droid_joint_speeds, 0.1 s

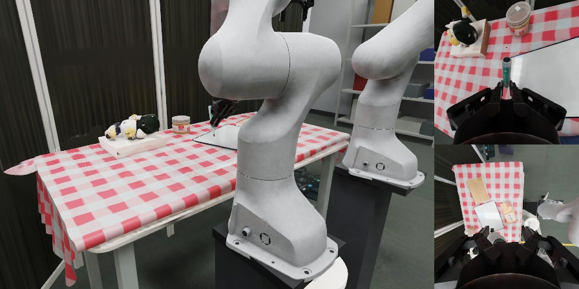R joints -1 -41 0 -131 -1 93 45, 340 -260 469, 4 -1 -100, -100 2 -4, 85. L joints -20 22 -17 -125 56 136 -130, 493 -29 100, 37 33 -87, 12 -94 -31, 14. Camera -323 641 378, 72 -60 -33, -64 -77 0

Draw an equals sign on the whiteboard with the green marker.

[0.00, 0.00, 0.00, 0.00, 0.00, 0.00, 0.00, 0.00, -0.22, 0.21, 0.05, 0.25, 0.10, -0.26, -0.19, 0.99]
